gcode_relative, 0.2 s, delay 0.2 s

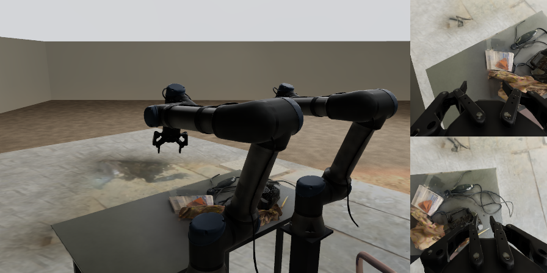R 389 -466 308, 32 -2 -95, -5 -100 0, 34. L 444 138 339, 37 -11 -92, -43 -90 -7, 88. Camera -721 857 743, 76 -60 -24, -62 -78 0

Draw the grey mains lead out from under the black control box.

T1 G91 G1 X3.5 Y-27.7 Z-25.9 A-0.1 B2.0 C-0.7 S34.5
T2 G91 G1 X15.6 Y-46.6 Z-22.3 A1.0 B1.6 C-5.5 S87.6
